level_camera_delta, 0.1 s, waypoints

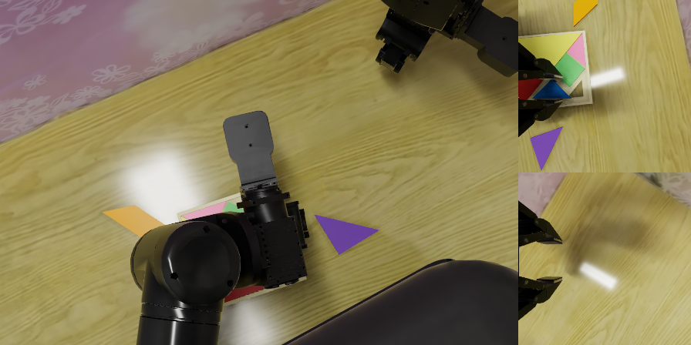R 176 1019 329, 0 100 0, -52 0 -85, 50. L 6 1042 100, -3 99 13, 98 0 21, 28. Camera 1080, 0 99 16, 100 0 0

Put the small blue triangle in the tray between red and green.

R500500500500500500499 L493500494501491499496
